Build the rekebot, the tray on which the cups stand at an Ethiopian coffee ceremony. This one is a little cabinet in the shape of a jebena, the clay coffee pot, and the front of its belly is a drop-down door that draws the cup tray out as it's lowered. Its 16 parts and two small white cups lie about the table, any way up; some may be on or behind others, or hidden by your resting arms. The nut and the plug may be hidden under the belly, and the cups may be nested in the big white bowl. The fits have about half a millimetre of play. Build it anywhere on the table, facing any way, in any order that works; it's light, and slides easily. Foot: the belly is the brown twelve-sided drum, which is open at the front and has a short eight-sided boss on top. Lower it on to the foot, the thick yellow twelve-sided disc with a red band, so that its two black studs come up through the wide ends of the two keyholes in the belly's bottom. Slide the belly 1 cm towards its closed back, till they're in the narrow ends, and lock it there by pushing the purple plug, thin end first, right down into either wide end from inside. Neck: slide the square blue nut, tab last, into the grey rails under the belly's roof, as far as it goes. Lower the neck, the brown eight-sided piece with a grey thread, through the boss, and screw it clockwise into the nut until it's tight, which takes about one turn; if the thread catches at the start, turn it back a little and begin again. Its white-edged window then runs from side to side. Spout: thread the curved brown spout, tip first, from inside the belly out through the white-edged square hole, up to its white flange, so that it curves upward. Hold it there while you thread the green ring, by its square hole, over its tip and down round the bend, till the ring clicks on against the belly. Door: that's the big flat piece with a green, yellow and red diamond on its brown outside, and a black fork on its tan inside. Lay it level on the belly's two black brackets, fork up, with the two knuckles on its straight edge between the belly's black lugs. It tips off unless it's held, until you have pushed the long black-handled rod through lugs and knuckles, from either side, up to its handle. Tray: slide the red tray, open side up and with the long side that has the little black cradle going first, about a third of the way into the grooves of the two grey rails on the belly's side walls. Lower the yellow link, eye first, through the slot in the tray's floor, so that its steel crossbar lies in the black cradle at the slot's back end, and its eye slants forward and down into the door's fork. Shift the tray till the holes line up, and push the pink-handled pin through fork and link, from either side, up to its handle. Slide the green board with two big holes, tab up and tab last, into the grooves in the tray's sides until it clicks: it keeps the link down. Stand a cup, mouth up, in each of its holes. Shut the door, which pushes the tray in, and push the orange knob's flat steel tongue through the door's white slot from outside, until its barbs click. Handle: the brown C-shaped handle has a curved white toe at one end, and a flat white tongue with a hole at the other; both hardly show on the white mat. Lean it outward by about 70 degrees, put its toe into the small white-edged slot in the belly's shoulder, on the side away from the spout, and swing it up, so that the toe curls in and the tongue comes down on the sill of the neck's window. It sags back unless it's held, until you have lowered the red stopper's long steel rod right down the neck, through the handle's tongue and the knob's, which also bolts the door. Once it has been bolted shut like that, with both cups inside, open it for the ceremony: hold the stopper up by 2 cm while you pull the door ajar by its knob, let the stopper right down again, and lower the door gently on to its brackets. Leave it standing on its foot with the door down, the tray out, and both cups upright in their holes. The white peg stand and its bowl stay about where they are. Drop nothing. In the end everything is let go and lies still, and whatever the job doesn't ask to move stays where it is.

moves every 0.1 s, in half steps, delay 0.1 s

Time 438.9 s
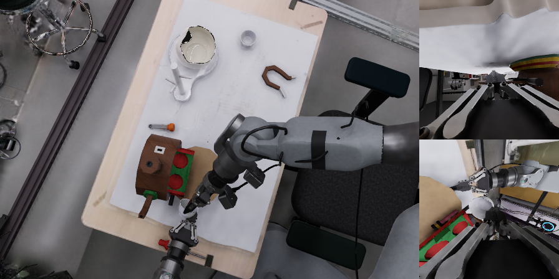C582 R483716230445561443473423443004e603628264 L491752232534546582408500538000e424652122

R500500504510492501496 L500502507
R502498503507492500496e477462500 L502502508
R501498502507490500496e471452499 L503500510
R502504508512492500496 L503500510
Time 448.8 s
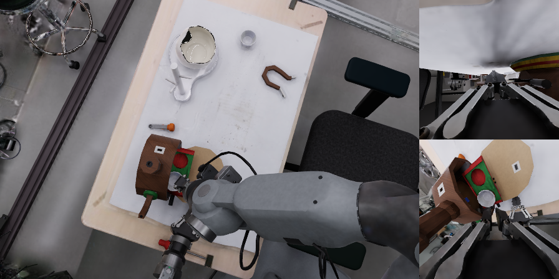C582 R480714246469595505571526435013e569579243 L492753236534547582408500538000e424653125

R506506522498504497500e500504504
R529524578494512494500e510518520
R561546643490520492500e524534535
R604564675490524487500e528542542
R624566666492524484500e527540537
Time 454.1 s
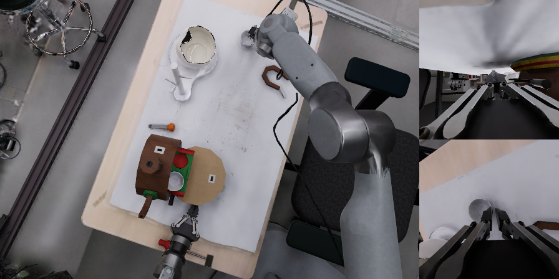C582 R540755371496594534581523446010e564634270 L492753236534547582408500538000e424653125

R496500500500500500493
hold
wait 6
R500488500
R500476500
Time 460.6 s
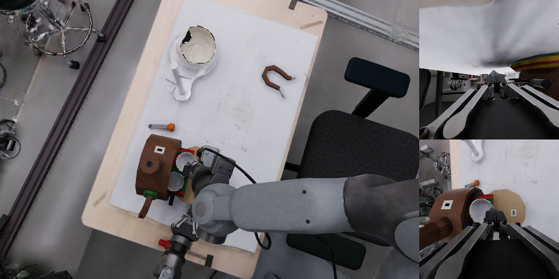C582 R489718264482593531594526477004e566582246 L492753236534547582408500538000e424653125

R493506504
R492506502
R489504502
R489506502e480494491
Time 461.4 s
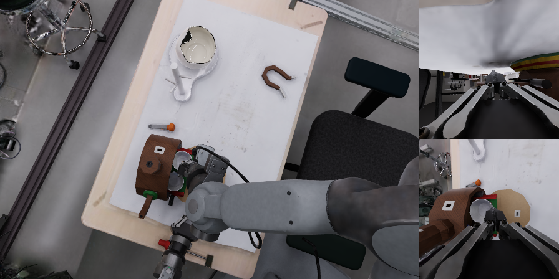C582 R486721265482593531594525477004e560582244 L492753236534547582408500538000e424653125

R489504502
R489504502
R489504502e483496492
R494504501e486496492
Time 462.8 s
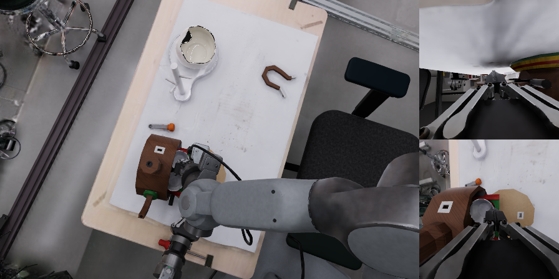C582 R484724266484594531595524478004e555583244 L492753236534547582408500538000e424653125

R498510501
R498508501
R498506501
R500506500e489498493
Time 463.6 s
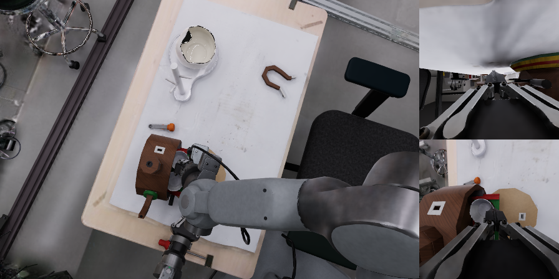C582 R484728266484594531595524478004e551584244 L492753236534547582408500538000e424653125

R500504500
R501508502
R500510500
R501510502
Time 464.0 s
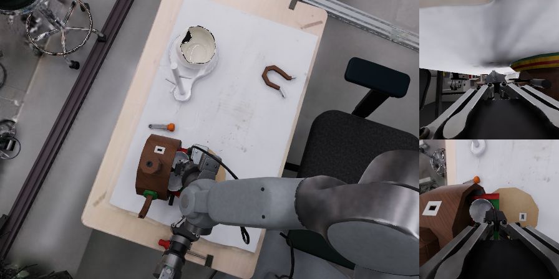C582 R484729266484594530595524478004e550585245 L492753236534547582408500538000e424653125

R500504500
Re493496492
Re493494492
hold
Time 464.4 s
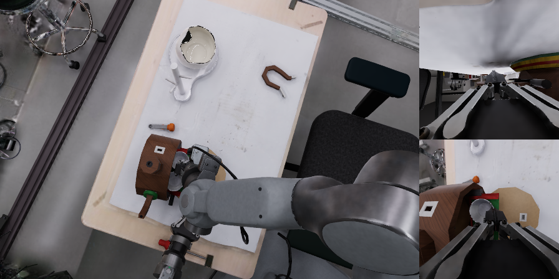C582 R484730266484594531595524478004e549585244 L492753236534547582408500538000e424653125

hold
hold
R500500500500500500514
R500500500500500500510
R500500500500500500507
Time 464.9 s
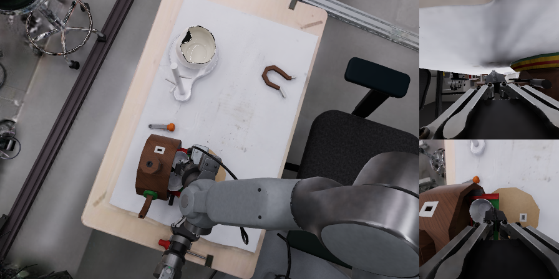C582 R484730266484594531595524478009e549585244 L492753236534547582408500538000e424653125

hold
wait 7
R502490496
R506478494
R506472491
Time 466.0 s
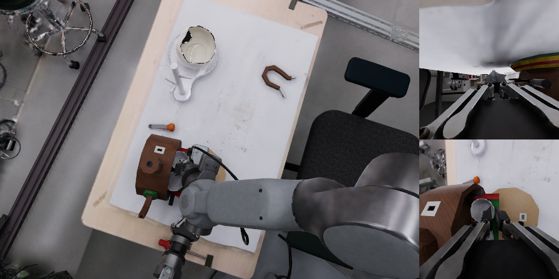C582 R484728266484594531595524478013e550584243 L492753236534547582408500538000e424653125

R506472491
R506474491
R510480501492510502500
R514484512487520506500
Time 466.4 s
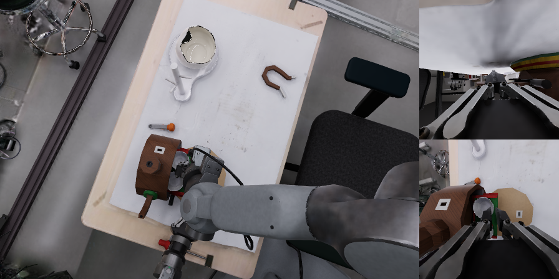C582 R485723264484594530594524477013e554581241 L492753236534547582408500538000e424653125

R514486522490520506500
R512492523489522505528
R513496525487526506528
R508496525490522506520
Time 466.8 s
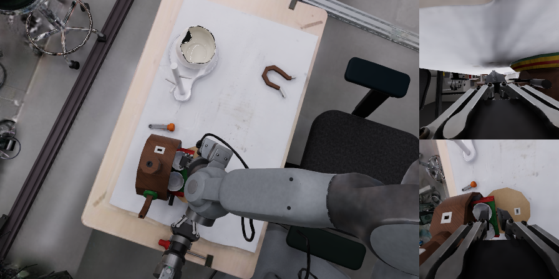C582 R488721267485596524588524460028e561581244 L492753236534547582408500538000e424653125

R508498525489524505506
R509500527486528504500
R507500526489522502500
R505502527490522503500
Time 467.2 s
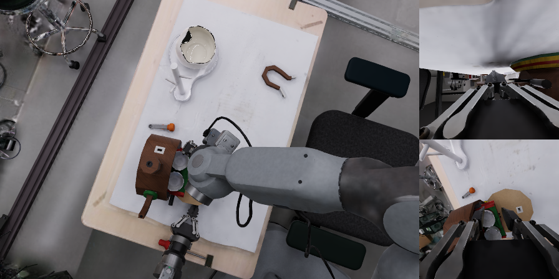C582 R490721272485597518579523443041e566584248 L492753236534547582408500538000e424653125

R503504528489524505500
R505506527488522503500
R502508527489522505500
R499512529489526505500
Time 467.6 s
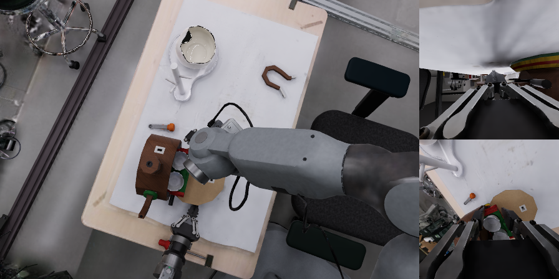C582 R490722277484598512569519430041e568587251 L492753236534547582408500538000e424653125

R501514528489524505500
R494514525490522506500
R493516523489522505500e494518513
R491518524489522505500e488518512
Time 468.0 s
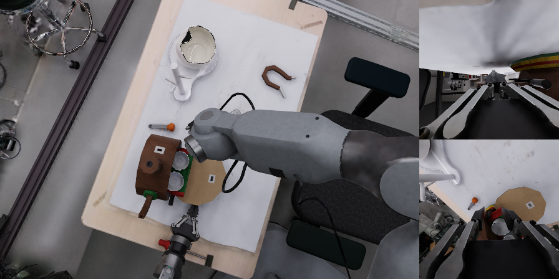C582 R489724282482598506555515418041e570592254 L492753236534547582408500538000e424653125

R495512519495514503500
R496514516495514503500
R493518516493518504500
R493522523491518505500
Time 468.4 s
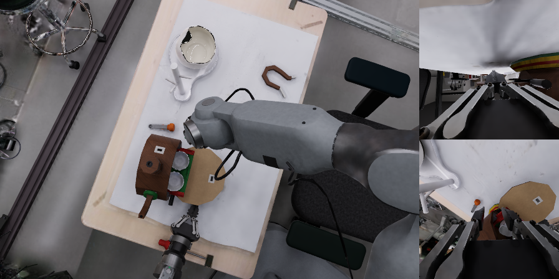C582 R488727285480598503544512411041e568595256 L492753236534547582408500538000e424653125

R491520520491516505500
R491520520493516504500
R491520520493516504500e489516509
R494522520493516504500e489518509
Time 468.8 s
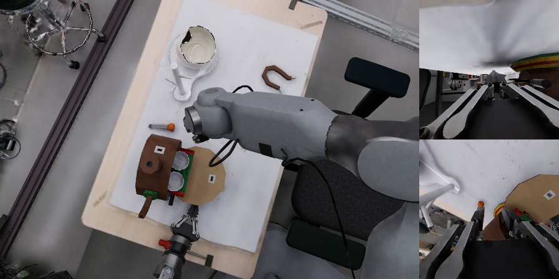C582 R486731289476597500533508406041e568600259 L492753236534547582408500538000e424653125

R494522525494514506500
R494520518494512506500
R492520517493512504500
R488520514493512504500
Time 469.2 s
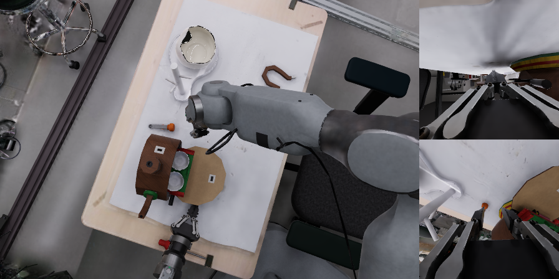C582 R484735293473596498523505403041e567604261 L492753236534547582408500538000e424653125

R489522516493512504500
R488524514493512504500
R488524514495512503500
R486522511495512503500
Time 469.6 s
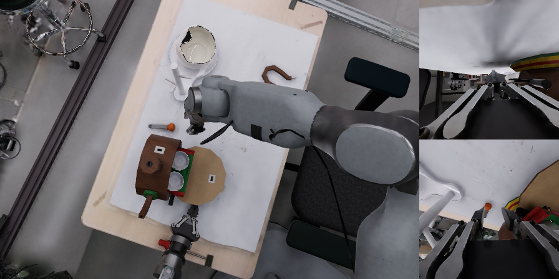C582 R481739295470595496514501401041e565608264 L492753236534547582408500538000e424653125

R485520507495512503500
R487520506497510502500
R488518503496510500500
R488516503496508500500
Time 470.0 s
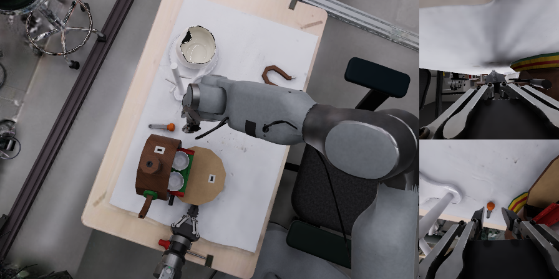C582 R478743297467594496506498400041e563612265 L492753236534547582408500538000e424653125

R488514503497506502500
R492512502497506502500
R492510502498506501500e483504499
R489510502497506499500e479502496
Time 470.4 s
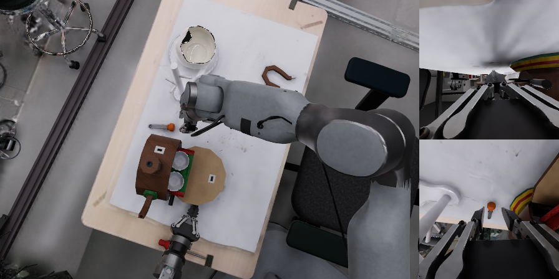C582 R476746297466594495502495400041e561615266 L492753236534547582408500538000e424653125

R493510500497504499500
R496510500497504499500
R495508499497504499500
R493508500497504499500
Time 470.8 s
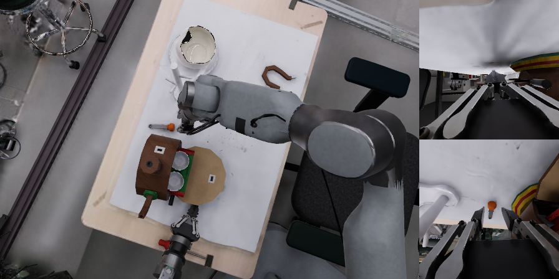C582 R474747297466594494498493400041e558616265 L492753236534547582408500538000e424653125

R493508500498504501500
R495508499498504501500
R495506499497504499500
R496506500497504499500e484500496
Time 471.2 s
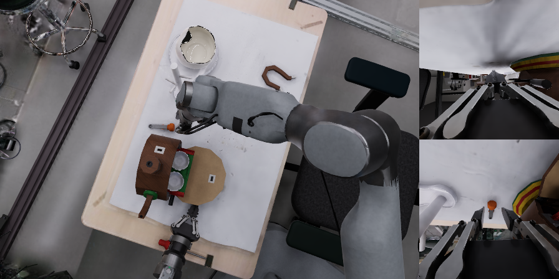C582 R473749297465594494495492400041e557617266 L492753236534547582408500538000e424653125

R493506500497504499500e484500496
R497508499
R497508499497504499500
R493508497497506499500
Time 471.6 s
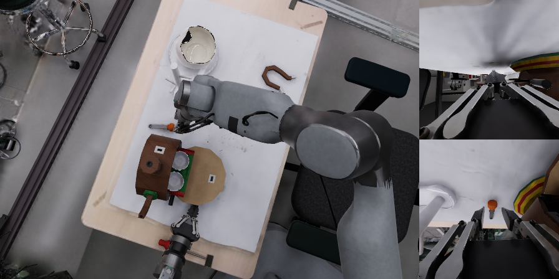C582 R471750297465593493493490401041e554618265 L492753236534547582408500538000e424653125

R496506500
hold
hold
hold
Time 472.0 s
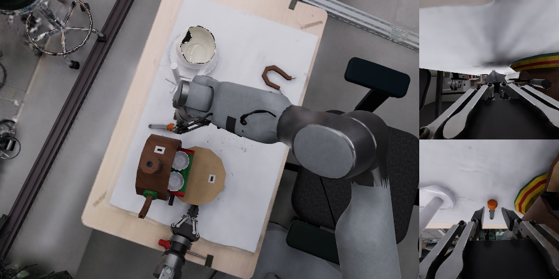C582 R471751297465594494491490401041e554618265 L492753236534547582408500538000e424653125

hold
L502488499
L502476499
L500468500
L501468502
L499466503
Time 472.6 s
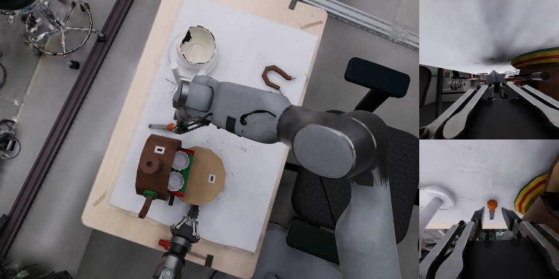C582 R471751297465594493491490401041e554618265 L492749235534547581408500538000e424650123

L498464504
L498462504
L498462504
Re492492495 L496464505
